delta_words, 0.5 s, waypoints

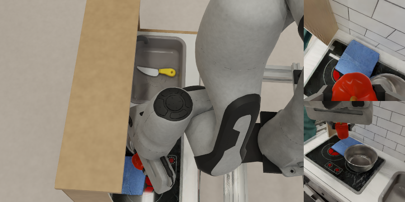R -24 900 260, -23 97 -9, -42 -1 91, 43. Camera 1033, 0 91 42, 100 0 0

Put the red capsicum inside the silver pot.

R right 10 down 20 away 80 ccw 6 close 3
